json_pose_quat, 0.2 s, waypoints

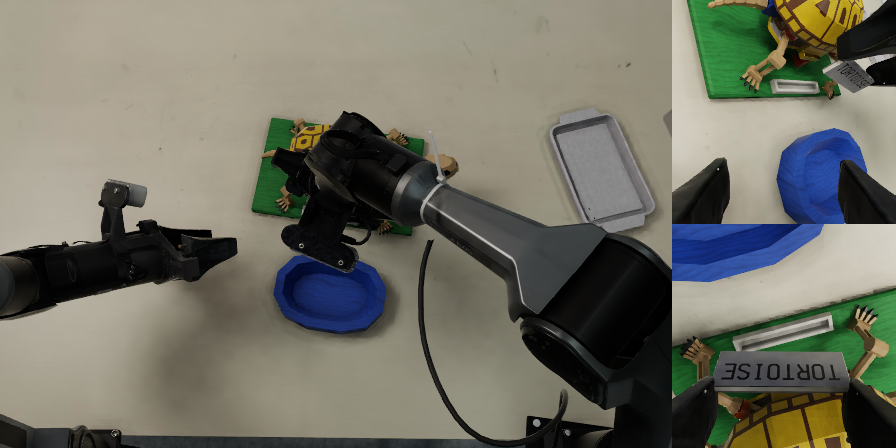R 306 2 94, 19 6 -98, 41 90 13, 69. L 254 152 85, 35 -79 -50, -38 -61 69, 58. Camera 7 -7 865, 33 1 -94, 0 -100 -1
{"right": {"position": [0.306, 0.002, 0.094], "rotation": [0.085, 0.214, 0.972, 0.047], "gripper": 0.069}, "left": {"position": [0.254, 0.152, 0.085], "rotation": [0.430, 0.861, -0.097, 0.253], "gripper": 0.058}}

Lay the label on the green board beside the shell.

{"right": {"position": [0.321, 0.009, 0.059], "rotation": [0.127, 0.102, 0.987, -0.008], "gripper": 0.062}, "left": {"position": [0.254, 0.151, 0.085], "rotation": [0.430, 0.861, -0.096, 0.254], "gripper": 0.060}}
